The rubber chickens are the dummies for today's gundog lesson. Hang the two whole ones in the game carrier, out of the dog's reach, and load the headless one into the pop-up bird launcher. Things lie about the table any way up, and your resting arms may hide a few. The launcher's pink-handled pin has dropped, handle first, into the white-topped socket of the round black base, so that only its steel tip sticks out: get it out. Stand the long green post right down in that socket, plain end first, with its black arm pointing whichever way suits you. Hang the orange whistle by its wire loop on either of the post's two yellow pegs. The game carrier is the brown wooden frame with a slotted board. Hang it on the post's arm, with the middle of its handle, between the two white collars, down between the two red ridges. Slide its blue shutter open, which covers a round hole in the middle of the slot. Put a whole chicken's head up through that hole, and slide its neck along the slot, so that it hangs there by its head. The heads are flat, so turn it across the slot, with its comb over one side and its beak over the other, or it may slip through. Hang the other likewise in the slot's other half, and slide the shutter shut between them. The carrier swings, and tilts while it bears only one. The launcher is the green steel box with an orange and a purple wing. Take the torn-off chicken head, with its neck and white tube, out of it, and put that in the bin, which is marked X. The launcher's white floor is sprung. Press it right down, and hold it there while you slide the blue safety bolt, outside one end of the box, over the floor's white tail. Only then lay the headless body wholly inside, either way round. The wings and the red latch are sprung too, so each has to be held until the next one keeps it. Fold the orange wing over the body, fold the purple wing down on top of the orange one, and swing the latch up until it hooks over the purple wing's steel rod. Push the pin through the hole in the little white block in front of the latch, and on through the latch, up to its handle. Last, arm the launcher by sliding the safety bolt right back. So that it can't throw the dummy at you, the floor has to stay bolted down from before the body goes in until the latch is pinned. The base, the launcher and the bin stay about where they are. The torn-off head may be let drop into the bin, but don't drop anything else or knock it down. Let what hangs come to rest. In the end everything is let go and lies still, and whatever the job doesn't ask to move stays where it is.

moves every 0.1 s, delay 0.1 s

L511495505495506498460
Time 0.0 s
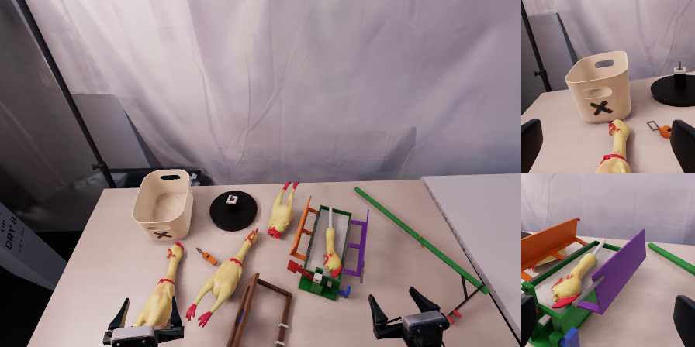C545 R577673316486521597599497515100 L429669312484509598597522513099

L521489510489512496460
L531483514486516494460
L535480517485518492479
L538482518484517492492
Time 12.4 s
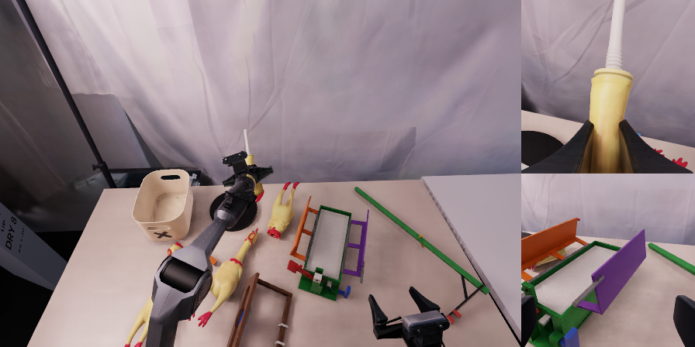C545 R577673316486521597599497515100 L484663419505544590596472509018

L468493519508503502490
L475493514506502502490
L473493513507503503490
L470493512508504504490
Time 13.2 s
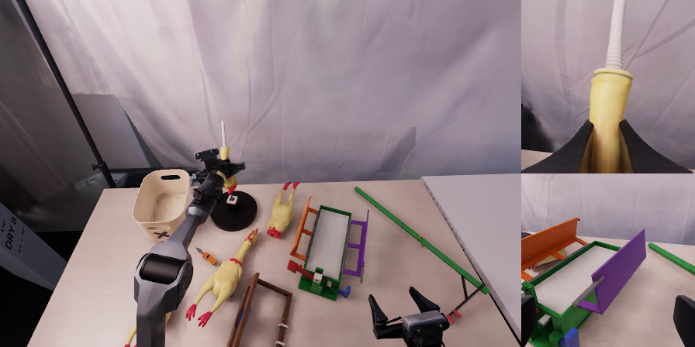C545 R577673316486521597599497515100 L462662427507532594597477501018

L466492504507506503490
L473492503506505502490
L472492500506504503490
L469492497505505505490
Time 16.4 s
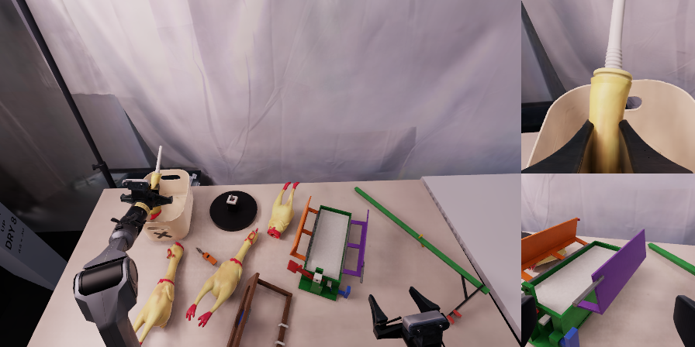C545 R577673316486521597599497515100 L401678413497528596600509500018

L503512502
L503512501
L503509501
L503506501
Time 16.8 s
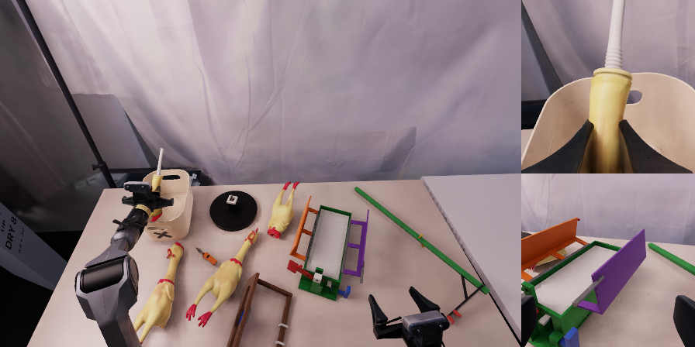C545 R577673316486521597599497515100 L401682413498528596600509500018

L503503502
L503503502501501499538
L503503501501501499538
L503502501501500499528
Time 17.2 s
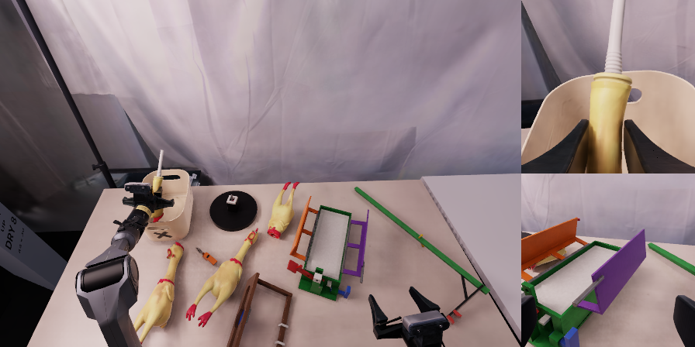C545 R577673316486521597599497515100 L402682413498527596600509500047

L502502501500500499508
L502503500
L502502500
L502501500
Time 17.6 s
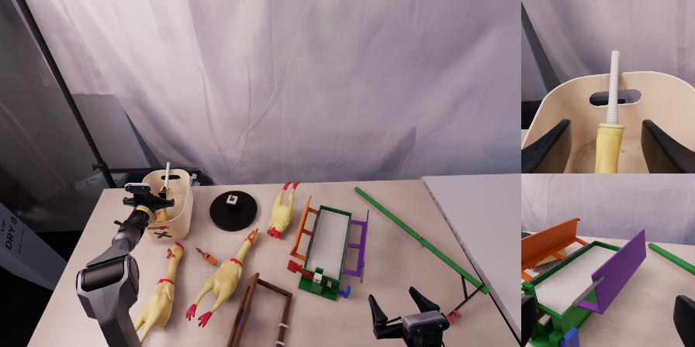C545 R577673316486521597599497515100 L402682413498527596600508500054

hold
hold
hold
hold
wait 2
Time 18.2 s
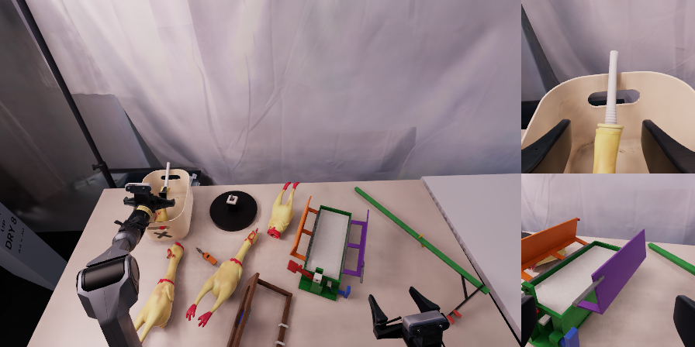C545 R577673316486521597599497515100 L402682413498527596600508500054

L499480488
L499460476
L511457475501503501476
L522463480503505502476
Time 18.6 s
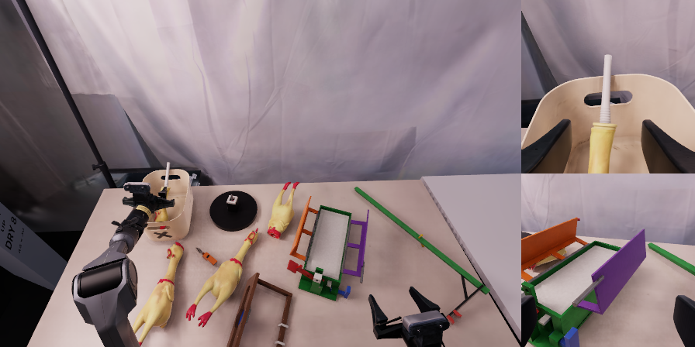C545 R577673316486521597599497515100 L405674408500527596600508497042

L518480488502504501488
L527493495501506501500
L535497500502508501500
L543498501503509502500
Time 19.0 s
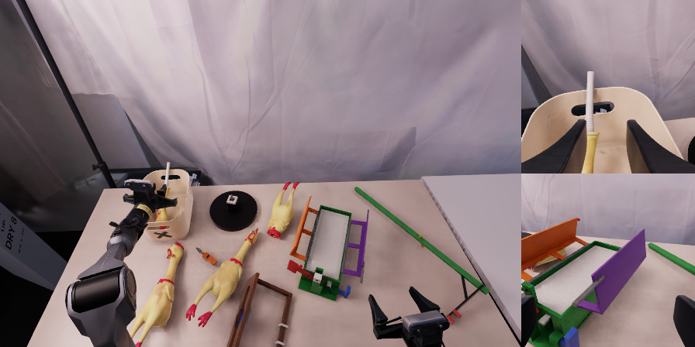C545 R577673316486521597599497515100 L413671406506527596599508491031

L533496501503507502500
L532496501504507501500
L534496502504507501500
L540497502504509501500
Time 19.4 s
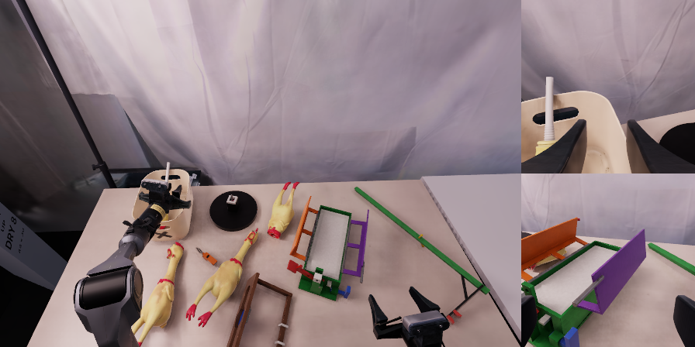C545 R577673316486521597599497515100 L424672407514526596598510483031

L531498502504507501500
L531501502503506500500
L534504502503506500500
L540506502504508499500
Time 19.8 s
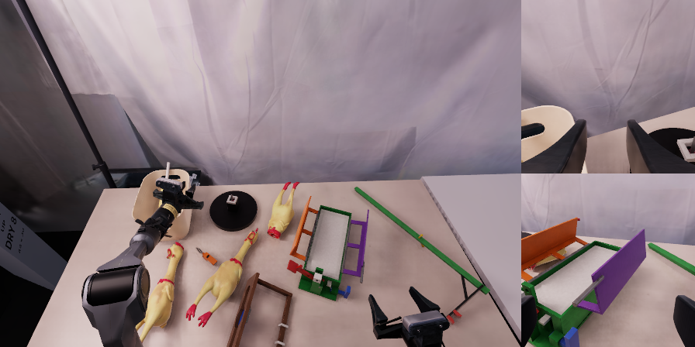C545 R577673316486521597599497515100 L437672408523523595596512474031

L530504502503506500500
L529506502504506499500
L532508503504505498500
L538510503505506498500
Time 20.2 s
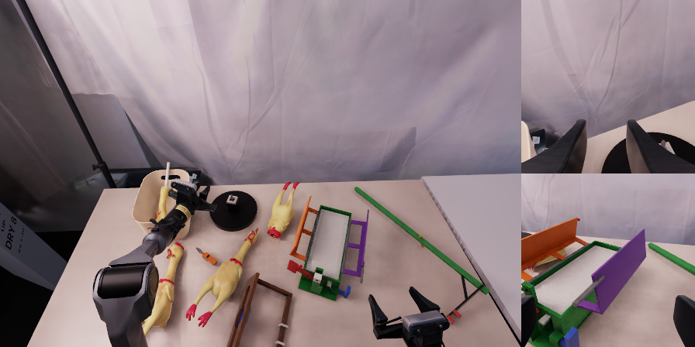C545 R577673316486521597599497515100 L449675409531519593593512466031

L529507502504505498500
L524514501503503497500
L522521501503502495500
L522527501503501495500
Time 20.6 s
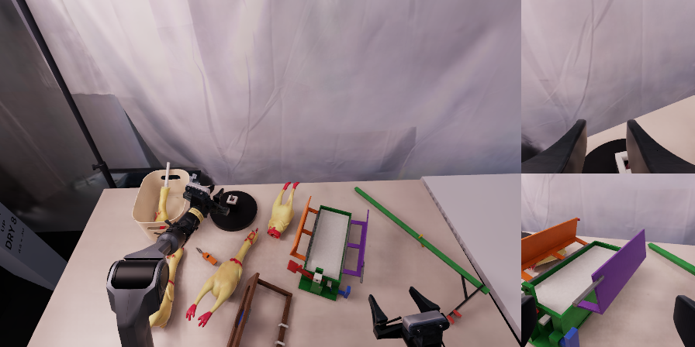C545 R577673316486521597599497515100 L459679409537516591592510461031

L516521500502501496500
L506519498501499497500
L498516497501497497500
L495516497500496497500
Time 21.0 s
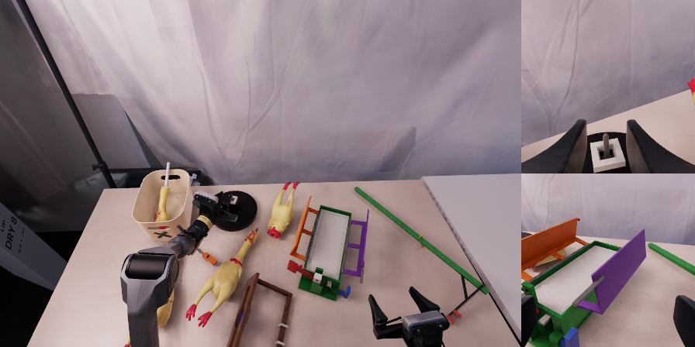C545 R577673316486521597599497515100 L464689408539514591592506460031

L495515498500497497500
L495512498500497498500
L496509499
L496507499501498499500
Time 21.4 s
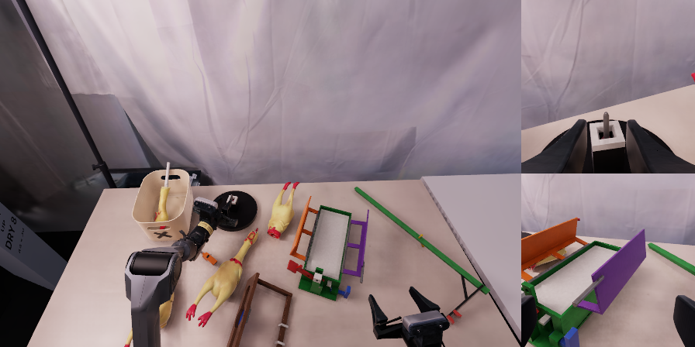C545 R577673316486521597599497515100 L463694407537515592593503463031

L496507499
L497507499501498498500
L496507499
L496504500
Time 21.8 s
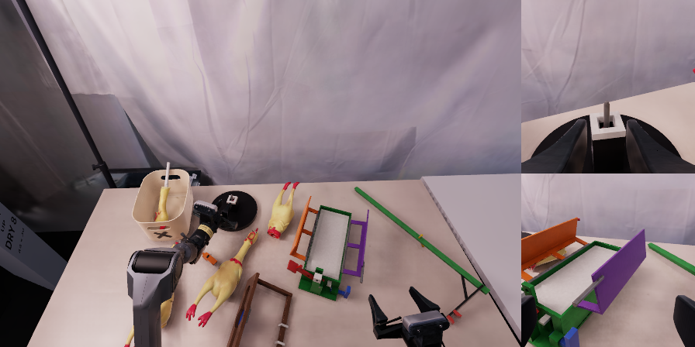C545 R577673316486521597599497515100 L463697406536514592593501463031

L497501500
L498499501
L498499501
L497499501
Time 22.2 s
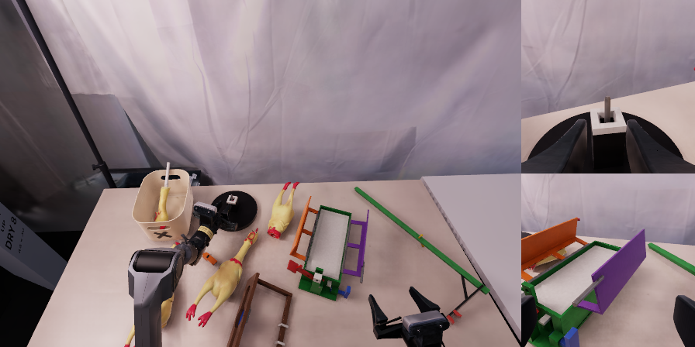C545 R577673316486521597599497515100 L463697406536514592593500464031

L498499501
L498499500
hold
hold
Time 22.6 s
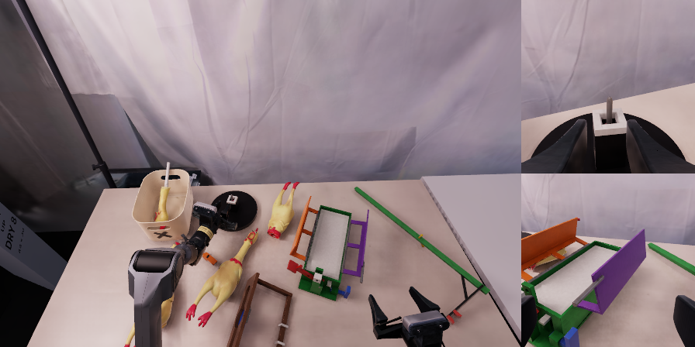C545 R577673316486521597599497515100 L462697406535513593593501464031

hold
hold
L504501510
L508501518
L511501522
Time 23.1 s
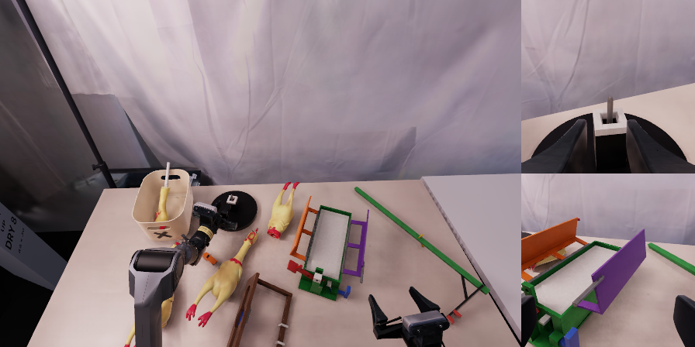C545 R577673316486521597599497515100 L463698407535513593593501464031

L509500519
L507501516
L505501514
L505500513
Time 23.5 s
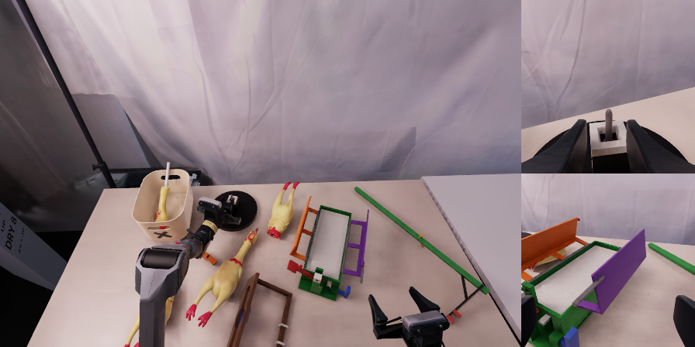C545 R577673316486521597599497515100 L465698414535513593593502464031

L505500512
L504499510
L504499509
L503499509
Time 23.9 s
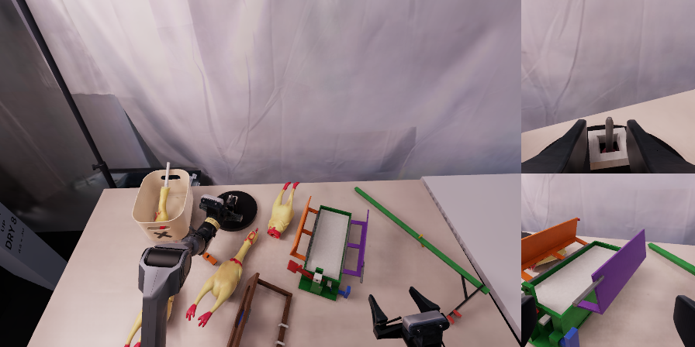C545 R577673316486521597599497515100 L466699416535513593593502464031

L503499509
L503499507
L502499505
L502499503
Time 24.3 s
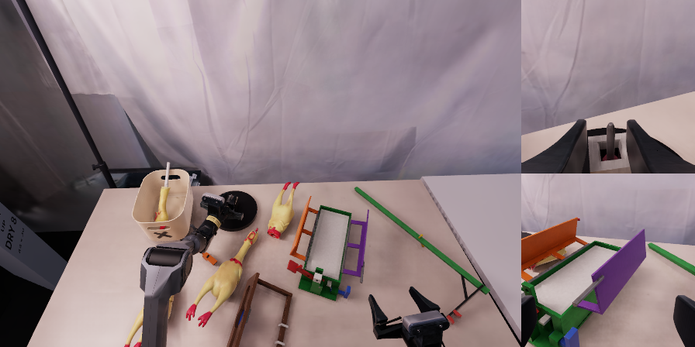C545 R577673316486521597599497515100 L467699418535513593593502464031

L501498503
L501498503
L501498503
L501498502500500499469
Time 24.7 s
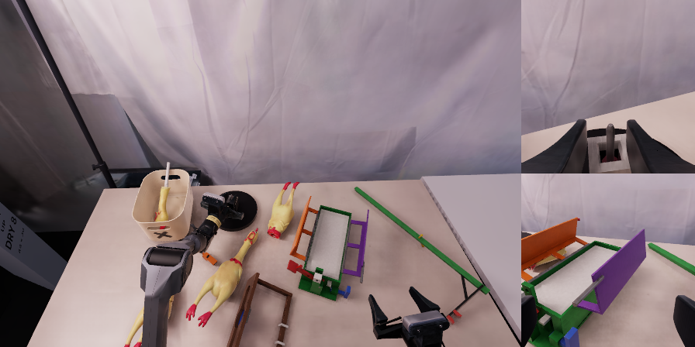C545 R577673316486521597599497515100 L467699419535513593593502464031

L500499501500500500469
L500500500500500500485
L500500500500500500495
L500500500500500500495
